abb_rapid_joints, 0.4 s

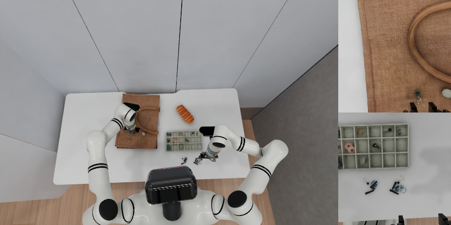R joints 49 73 -124 -114 81 98 73, 213 -203 181, -11 0 -99, 0 -100 0, 59. L joints -71 -89 154 46 -90 -68 -22, 403 220 88, 0 9 -100, -19 -98 -9, 24. Camera 68 11 1303, 35 -1 -94, -4 -100 0
T_ROB_R: MoveAbsJ [48.6,73.3,-124.4,-113.8,81.3,97.6,72.6], vmax, fine, tool0;
T_ROB_R: g_MoveTo 59.4;
T_ROB_L: MoveAbsJ [-70.6,-88.6,153.7,45.6,-90.0,-68.4,-21.6], vmax, fine, tool0;
T_ROB_L: g_MoveTo 23.6;

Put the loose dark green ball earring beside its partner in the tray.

T_ROB_L: MoveAbsJ [-70.4,-95.2,153.5,34.0,-90.3,-66.2,-15.4], vmax, fine, tool0;
T_ROB_L: g_MoveTo 22.9;
